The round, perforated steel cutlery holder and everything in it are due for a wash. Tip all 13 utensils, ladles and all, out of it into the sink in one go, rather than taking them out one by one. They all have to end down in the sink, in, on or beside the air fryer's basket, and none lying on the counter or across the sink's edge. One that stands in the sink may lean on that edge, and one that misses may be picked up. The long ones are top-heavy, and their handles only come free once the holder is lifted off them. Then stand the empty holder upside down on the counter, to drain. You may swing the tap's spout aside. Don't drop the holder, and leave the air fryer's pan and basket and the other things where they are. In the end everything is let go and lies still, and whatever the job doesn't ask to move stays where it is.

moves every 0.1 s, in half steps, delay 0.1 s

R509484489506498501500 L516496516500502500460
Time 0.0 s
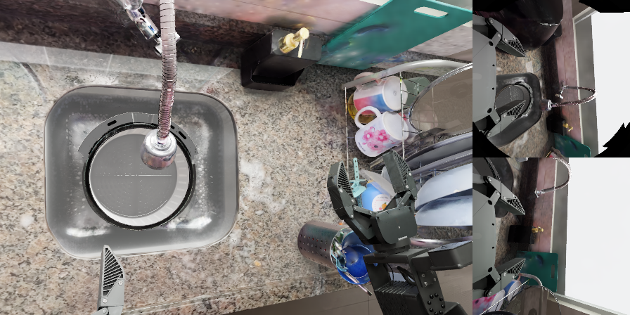C565 R609609264483525596598498517108e632640141 L496614233506558581599504491108e443616141

R518466480512496502500 L532492532502504500460
R535444461521494503500 L554486558504508499460
R546428450527492507500e547474399 L572482575504512497473e478442594
R560420436531492508500e542462375 L586476588504514497489e492444610
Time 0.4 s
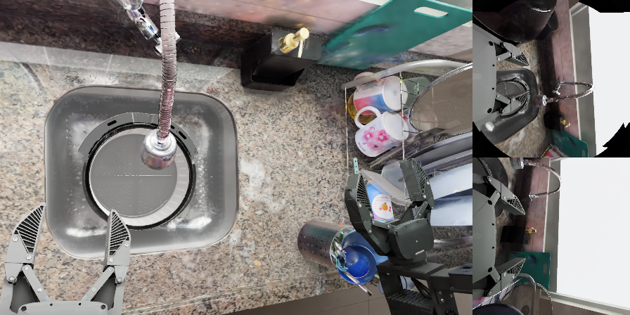C565 R612599259478511597597500522108e633639131 L505612241510557581599502487069e443614151

R569420426531494508500 L584476590504512499495
R565434409531498508500 L584482588506512497500
R559444395532500510500e440442350 L573490583506510497500e549496584
R545484381525504509500e433400325 L554512574502506500500e538494558
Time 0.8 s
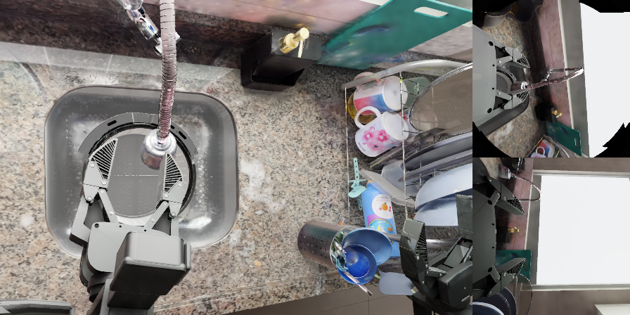C565 R623580242472484595596500528108e632630106 L521609259518555582598501478061e448609171

R536514372519508506500 L537528570
R520548372509512507500 L519534554
R508562374505514507500e495314384 L505530540
R504576374503514508500e496344426 L471516524500496500500
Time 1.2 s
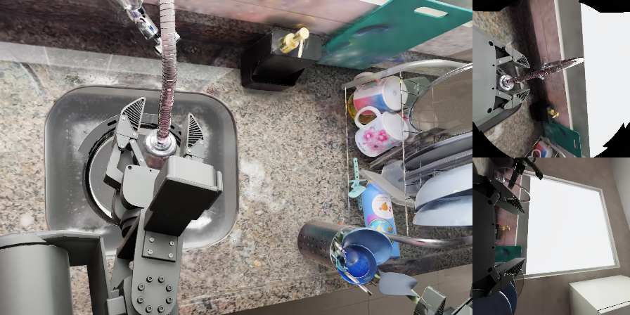C565 R629579217479466591598498522108e623606076 L528614272519554582597501477061e454609178

R502580375503512506500 L445506511500492500500
R504596393497512504500 L422502506500490500500
R508606406492512503500e495468491 L418500503500490500500
R512624438484508500500e512494500 L414502505500488500500
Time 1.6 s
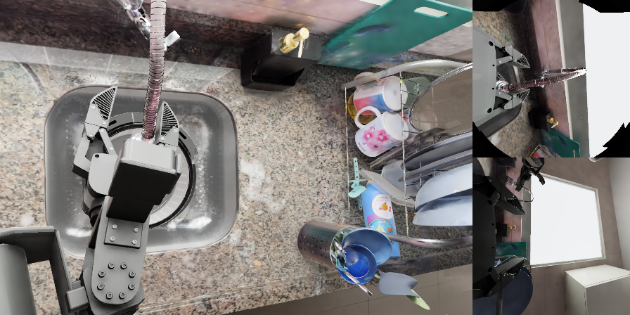C565 R630593193488462592599499513108e621586067 L517615274516554583598500481061e450608174

R511636464476504499500 L416502509500488500500
R513636492473502497500 L417502513500486502500
R513636510469502498500e536528513 L416502517500486502500
R517632520469500498500e553528517 L435498511500488500500
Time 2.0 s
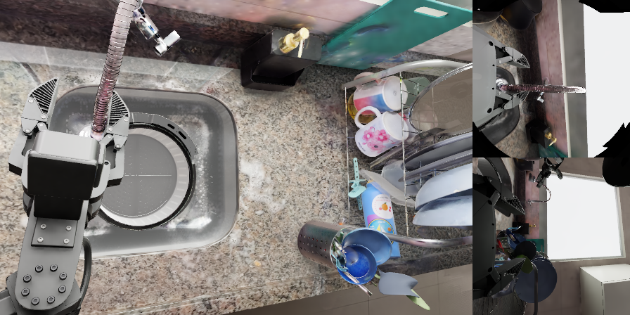C565 R633620187491479597600500509108e622588068 L502615276509554584599501488061e443605168

R511632521469496498500 L448496503498490500500
R511620521473498497500 L479482477
R511604519475500497500e549524522 L496470454
R508576515481500496500e559512522 L512456436
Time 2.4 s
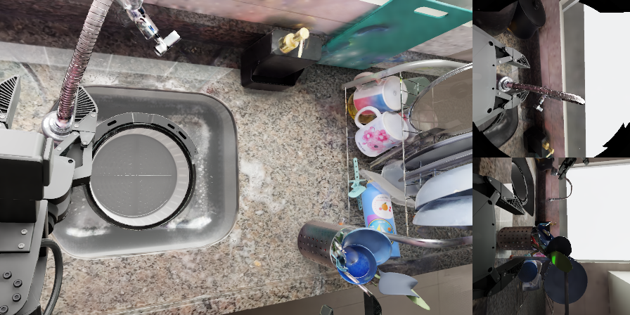C565 R636646191491500600600501509108e630593071 L494613274505555583600500494061e440602164

R499554510488496498500 L514452425
R499528504 L512458438e483484476
R498508502e534498512 L510470454
Re532494510 L505486477
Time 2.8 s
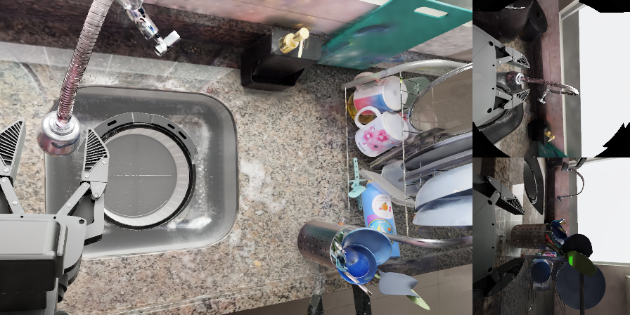C565 R637655192491508599600500509108e637595074 L497604261505555584600500494061e436598160

R492504499 L499496494
R498504498
hold
hold
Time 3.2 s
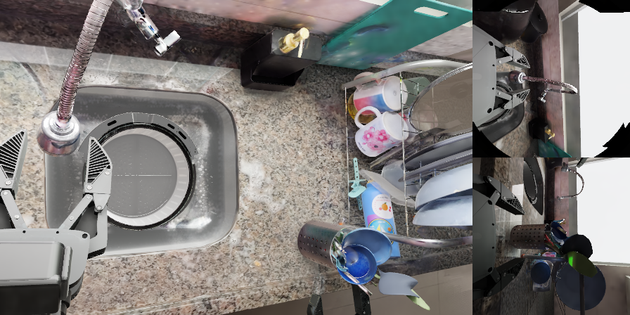C565 R636656192490508599600500510108e640595075 L497603259505554584600500494061e435598159

hold
R497506521
R493514539
R486510564
R486508576502500502500e527544535
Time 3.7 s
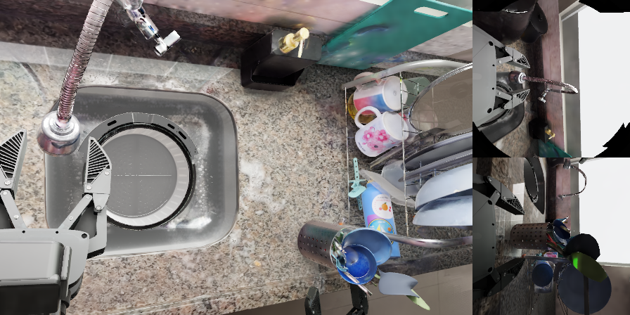C565 R636659197491509599600500509108e641598077 L497603259505555584600501494061e435598159

R486502580e529544541
R484502577
R490498562
R492494549
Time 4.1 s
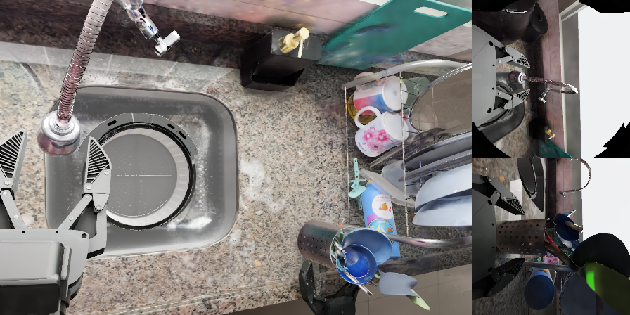C565 R634661211491509599600500509108e645605083 L497603259505555584600501494061e435598159

R493496539
R494494533
R496494519502500500460
R497494508502500500460
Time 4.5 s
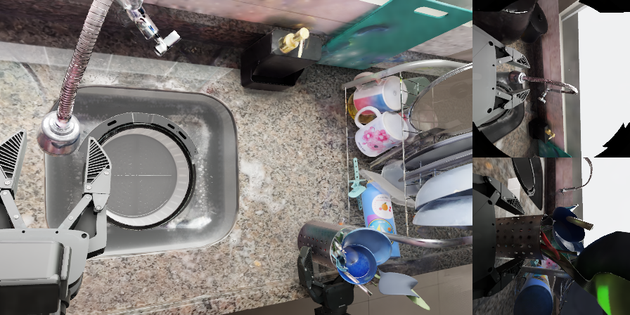C565 R634661218491509599600500509106e646609087 L497603259505555584600501494061e435598159

R497496504502500500460
R499496504502500502460
R498496502500500502460
R498496502500500500460
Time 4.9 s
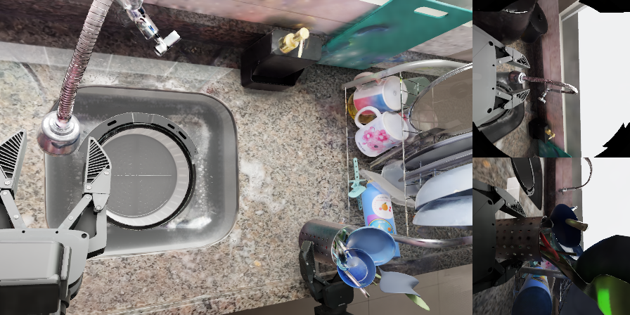C565 R633661218491508599600500509096e646610087 L497603259505555584600501494061e435598159

R498496502
hold
hold
hold
R493476505
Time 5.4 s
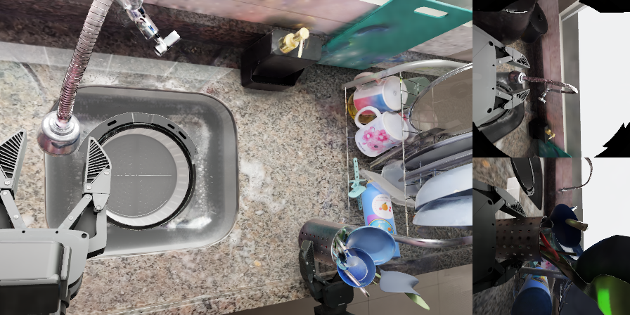C565 R633661218491508599600500509096e646609087 L497603259505555584600501494061e435598159

R485454510
R468442530504496497490
R456446548504494497490
R441462576505492495490
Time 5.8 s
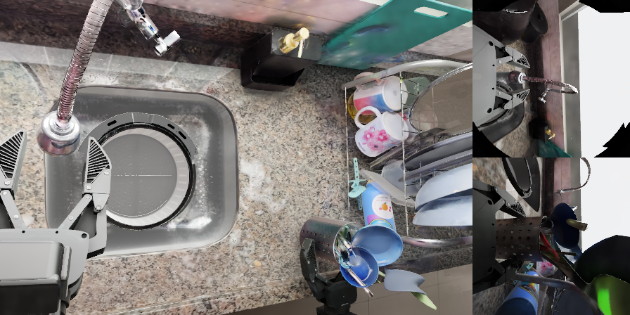C565 R629654222490509599600499510096e647609087 L497603259505555584600501494061e435598159

R430476594505488495490
R427484602505488495490
R427480604505488493490
R425482607505488493490
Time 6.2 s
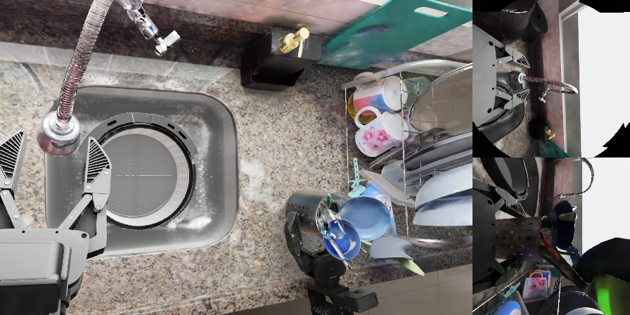C565 R616653239483510598598495517096e648619098 L497603259505555584600501494061e435598159

R427484606507490495490e478568594
R427484606507490495490e471562599
R427484604505490495490
R430482600505490495490
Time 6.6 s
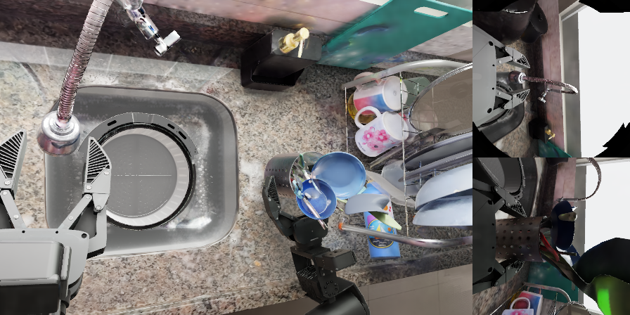C565 R601652259476509597596490524096e645631116 L497603259505555584600501494061e435598159

R434482595505490495490
R451486573503492496490
R465486553504496497490
R482490529
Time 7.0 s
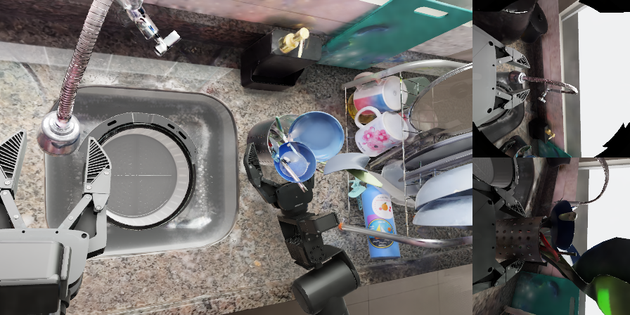C565 R590651275471508595594487530096e640637132 L497603259505555584600501494061e435598159

R491492511
R501494504
R501494504
R501494504
R501494504
R500496502
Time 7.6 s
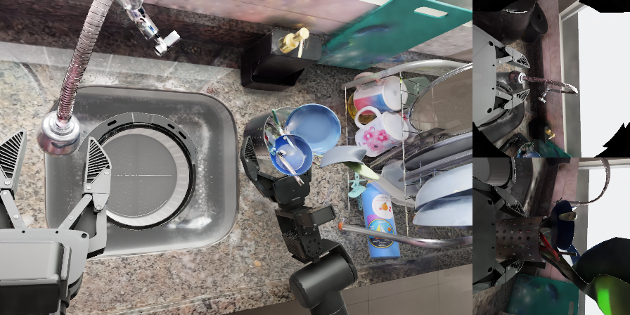C565 R589651277470508595594487530096e639638135 L497603259505555584600501494061e435598159

hold
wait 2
R493502505505496489490
R485504508507494479490
R473508512510490468490
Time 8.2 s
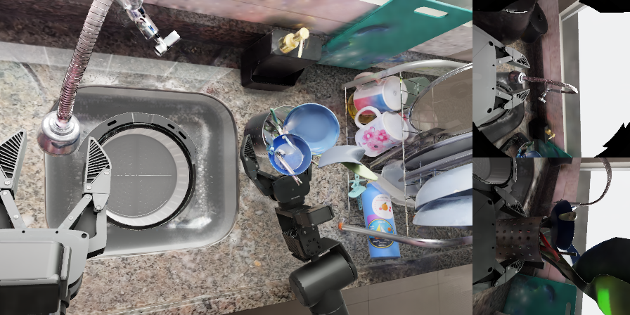C565 R588650278470507595593481531096e640637137 L497603259505555584600501494061e435598159

R468508514513488462490
R466508517517486459490
R464504517517486459490
R462504517517488459490
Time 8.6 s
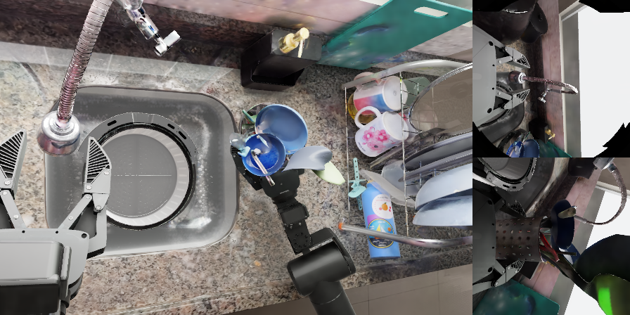C565 R582652280463506593581453535096e643636144 L497603259505555584600501494061e435598159

R462500517519488461490
R464500515519490461490
R468500514519492459490
R471500510519492459490
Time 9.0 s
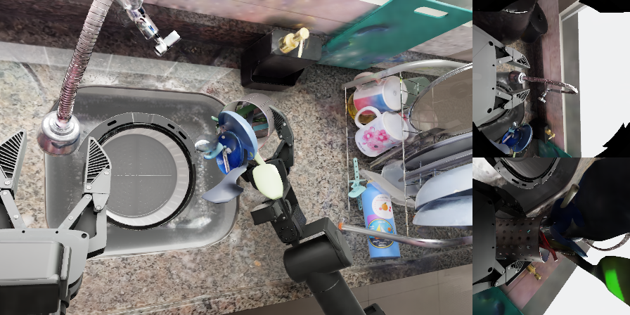C565 R574652284458506590561428533096e645634151 L497603259505555584600501494061e435598159

R475500507521494461490
R476500505521496461490
R476502501519498459490
R478498499519498459490
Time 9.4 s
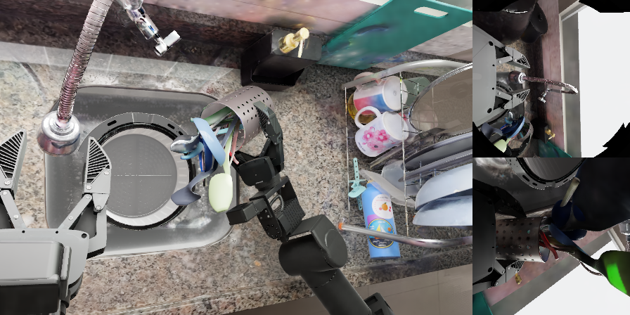C565 R569652285456505589535409523096e645633157 L497603259505555584600501494061e435598159

R475492497521498461490
R477486497521498461490
R479484497521496461490
R481478496523496461490
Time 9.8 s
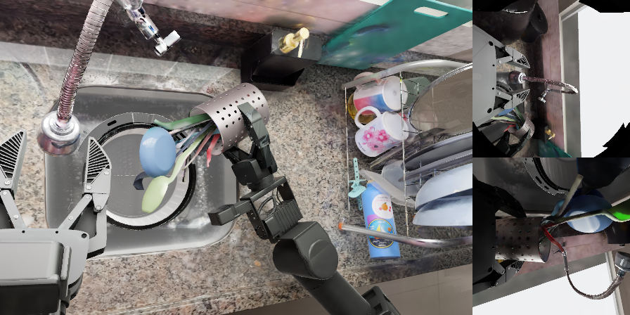C565 R565651284456505589506401509096e646632160 L497603259505555584600501494061e435598159

R485478496521498461490
R485476494521498461490
R487472494523498461490
R489468493523500463490
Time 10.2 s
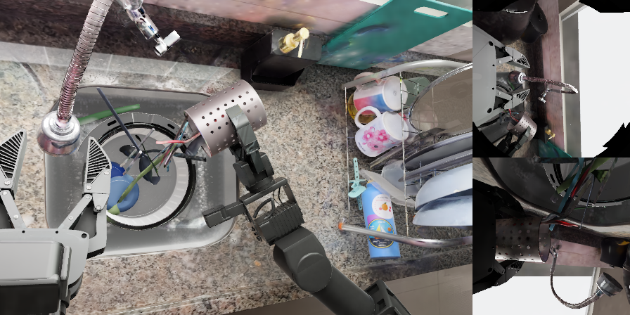C565 R561646284455504589476403493096e648630164 L497603259505555584600501494061e435598159

R489464491523500463490
R488454487523500461490
R490446487525500460490
R490430485527500460490
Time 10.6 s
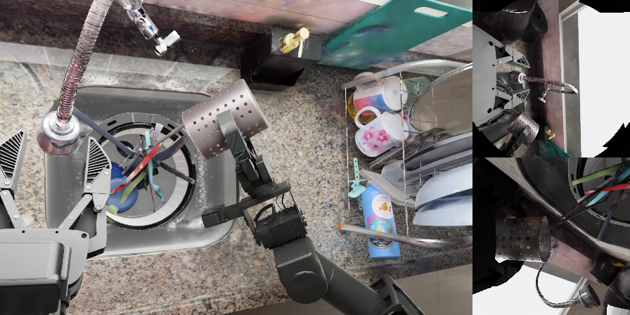C565 R559638282456503590449417477096e651626167 L497603259505555584600501494061e435598159

R492426483527500458490
R491420479529500460490
R491420479529500460490
R489428479525502462490
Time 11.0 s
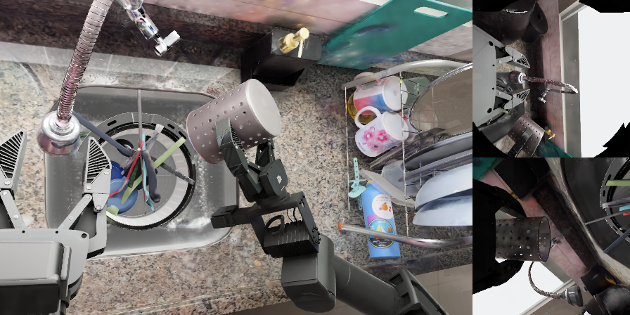C565 R556624278456499590427442463096e656621172 L497603259505555584600501494061e435598159

R489430481526502466490
R490448483519500475490
R494464489514502482490e513474519
R497482494507502491490e508484513
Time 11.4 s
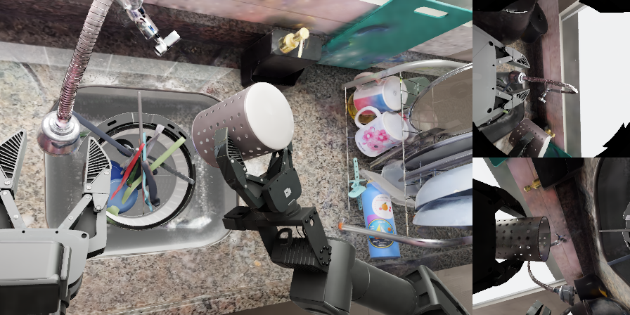C565 R554612275457495590416466458096e659615175 L497603259505555584600501494061e435598159

R497492496
hold
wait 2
R520504483500502500490
R536508465502502498490
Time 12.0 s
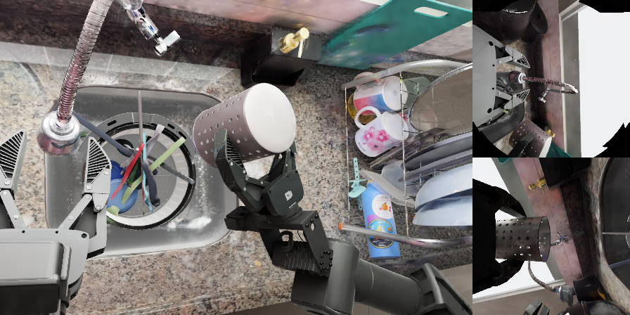C565 R554610274457494590415470457096e661613176 L497603259505555584600501494061e435598159

R559520440501506492490
R574528422501508490490
R585532408500508488490
R590536403498508486490
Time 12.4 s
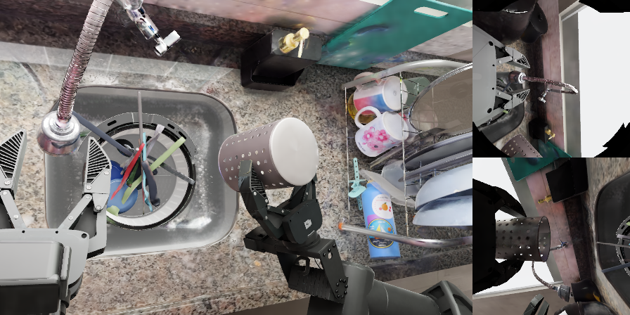C565 R567612262461494592411476461096e671607167 L497603259505555584600501494061e435598159

R592536401498508486490
R592536401498508486490
R592540401498508486490
R592540401498508486490
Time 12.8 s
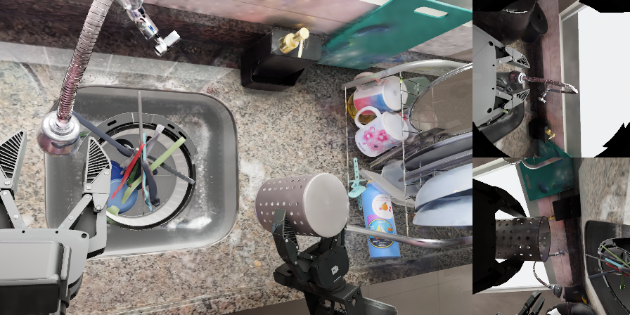C565 R586616243466495594407485466096e682592154 L497603259505555584600501494061e435598159

R592542401496510486490
R592540401496510486490
R587548408496508486490
R584558418496508486490
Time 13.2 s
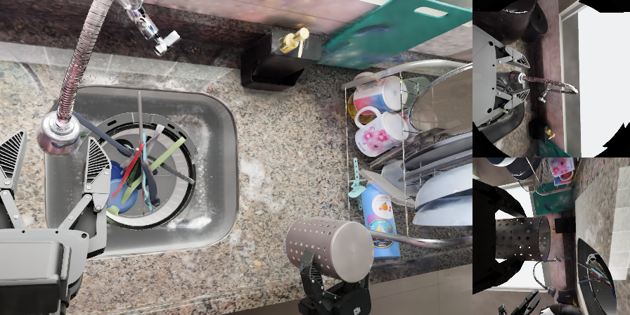C565 R604622224472496596404493472096e687578147 L497603259505555584600501494061e435598159

R563570441497506490490
R543580462497504494490
R524584483500504498490
R515586494500504500490
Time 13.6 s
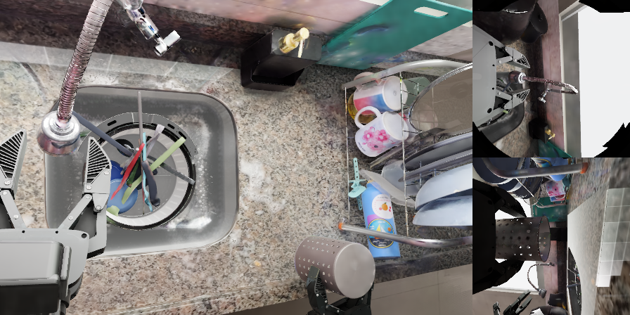C565 R615634214476498597403499476096e687580145 L497603259505555584600501494061e435598159

R510582499502504500490
R508580499
R506560499e481552480
R504540497500502500490e487536479
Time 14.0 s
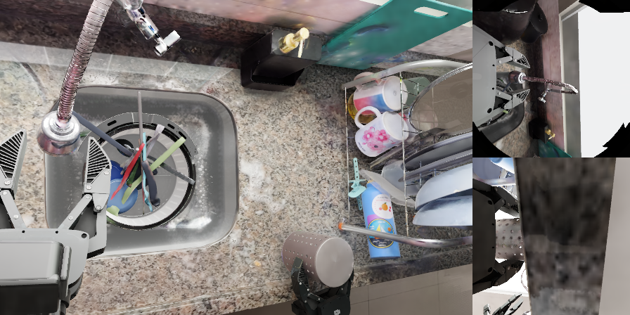C565 R617649214478497597402499478096e684593143 L497603259505555584600501494061e435598159

R506530497
R501528496
R502516498
R502506498
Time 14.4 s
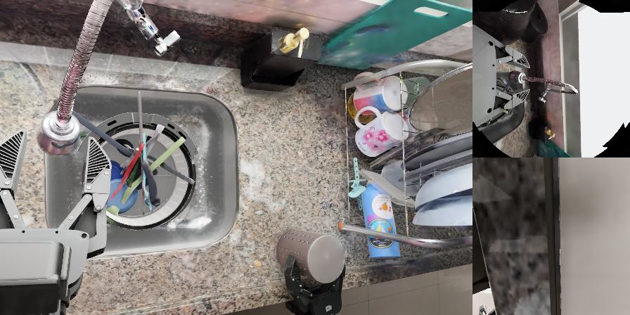C565 R617655214479496598402499479096e682598141 L497603259505555584600501494061e435598159

R502504498
R502504498
R502504498
R502504498
R502504498
R502504498
R502504498
R502504498
R502504498
hold
R500502498500500500514
R500502500500500500512
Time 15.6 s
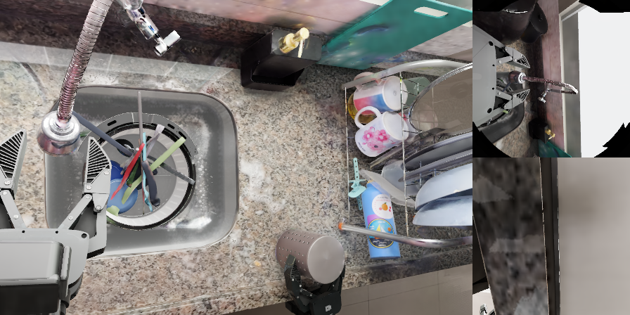C565 R617655214479496598402499479097e681599141 L497603259505555584600501494061e435598159

R500502500500500500511
R498496500500500500506
hold
R498496500
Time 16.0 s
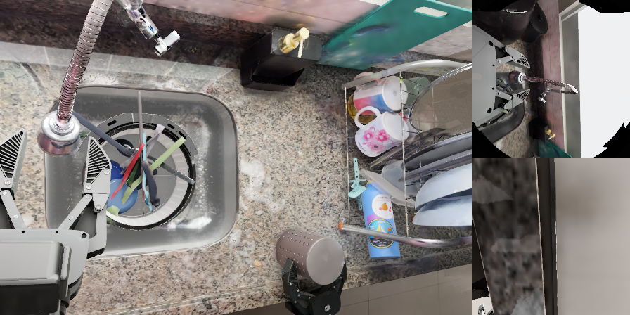C565 R618656213479497598402499479108e681599141 L497603259505555584600501494061e435598159

hold
hold
R505492477494498503500
R510484454489496508500
R512474434482492514500
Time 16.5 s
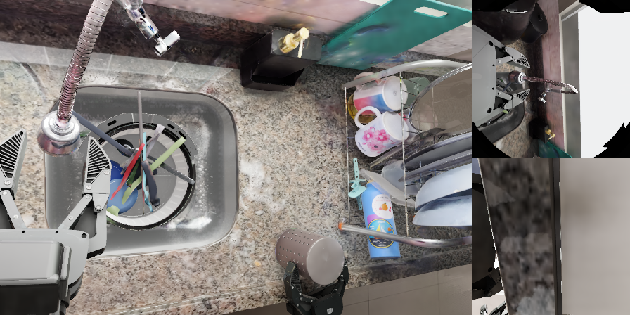C565 R618654211479498598402497478108e682596141 L497603259505555584600501494061e435598159

R513464428477488521500
R511470442478490519500
R509480459482494514500
R503488479491498509500
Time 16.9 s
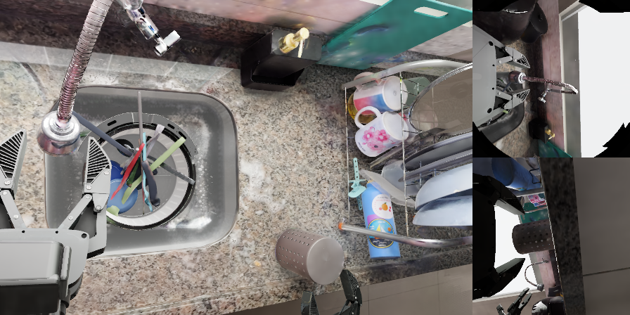C565 R620648199472508596405481474108e686586140 L497603259505555584600501494061e435598159

R503498492
hold
hold
hold
